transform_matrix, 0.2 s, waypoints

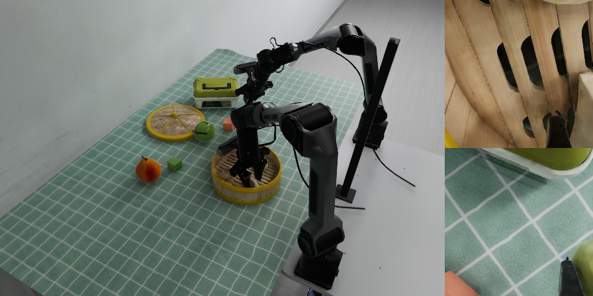R 427 -209 82, 34 -24 -91, -59 -81 0, 25. L 250 138 50, -17 3 -99, -33 -94 3, 42. Camera -41 859 840, 36 -67 -65, -88 -48 1
right matrix: 0.737 -0.586 0.338 0.427 -0.535 -0.810 -0.239 -0.209 0.414 -0.004 -0.910 0.082; gripper: 0.025
left matrix: 0.929 -0.330 -0.167 0.250 -0.330 -0.943 0.027 0.138 -0.167 0.030 -0.986 0.050; gripper: 0.042

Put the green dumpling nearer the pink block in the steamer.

right matrix: 0.833 -0.385 0.397 0.392 -0.357 -0.923 -0.145 -0.103 0.422 -0.020 -0.906 0.132; gripper: 0.019
left matrix: 0.953 -0.285 0.104 0.240 -0.273 -0.955 -0.117 0.178 0.133 0.083 -0.988 0.110; gripper: 0.055
